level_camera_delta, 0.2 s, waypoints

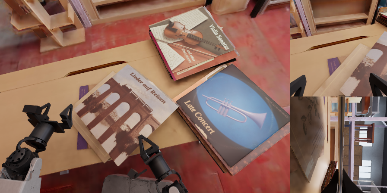R -78 625 96, -53 7 85, -4 -100 5, 4. L -382 552 206, 10 36 93, 99 1 -11, 89. Camera 725, -10 92 39, 99 10 0

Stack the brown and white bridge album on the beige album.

R473489508502499504496 L500500500500500500499
